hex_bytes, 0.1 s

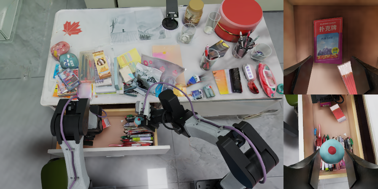R -9 845 230, -87 49 4, 6 2 100, 43. L -299 1059 215, -66 75 0, -3 -2 100, 71. Camera 1362, 0 92 39, 100 0 0

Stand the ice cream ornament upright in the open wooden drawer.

8107F086581D8017E9FFF84C8167C77EB7F17F0335
